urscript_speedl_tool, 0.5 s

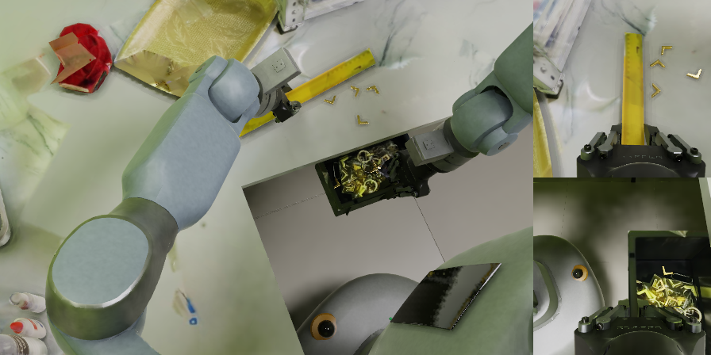R 225 1052 311, -36 92 -13, -34 0 94, 10. L 51 953 474, 37 84 39, 51 17 -84, 31. Camera 978, 0 95 31, 100 0 0

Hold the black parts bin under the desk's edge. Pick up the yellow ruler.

speedl(in_tool([0.000, 0.000, 0.000, 0.00, 0.00, 0.00]), a=5) # right
rq_move(255) # right
speedl(in_tool([-0.009, 0.003, 0.016, 0.00, 0.00, 0.00]), a=5) # left
rq_move(255) # left
